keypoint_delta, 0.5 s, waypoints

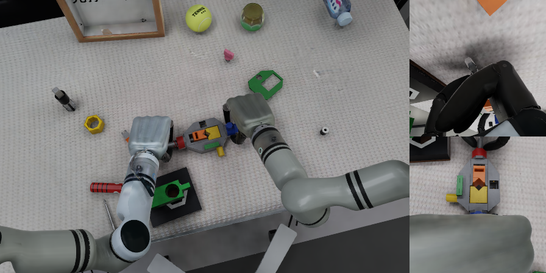R 65 756 275, -47 87 -14, -29 0 96, 27, tips -16 97 110, -32 121 134, -29 87 77, -41 86 60, -60 81 54. L -77 758 236, 49 87 0, 4 -3 100, 14, tips 14 97 106, 41 110 136, 36 84 80, 49 85 63, 64 81 53. Camera 770, 0 95 32, 100 0 0

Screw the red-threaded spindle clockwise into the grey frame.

R500500500492500526507500473t500500501 L509499473483496540484506570t500500501l500500500
